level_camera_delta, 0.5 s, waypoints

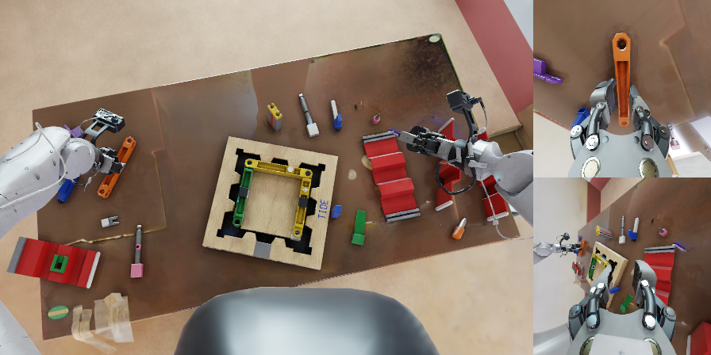R 321 835 342, -67 52 53, 70 68 23, 37. L -394 976 322, 10 97 23, 92 0 -40, 22. Camera 1005, 0 96 28, 100 0 0

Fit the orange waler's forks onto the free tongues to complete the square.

R500500499500501501501 L546435479501520500478
